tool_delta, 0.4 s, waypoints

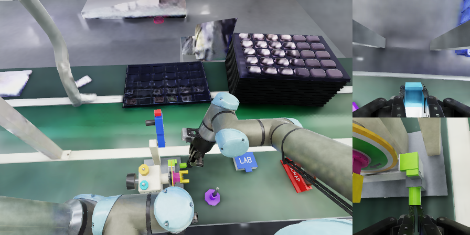R 54 709 257, -32 90 -29, -7 28 96, 6. L -3 690 55, 0 100 0, -100 0 -9, 26. Camera 770, 0 83 56, 100 0 0

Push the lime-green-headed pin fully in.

R496501498500500500499 L500500500500500500514
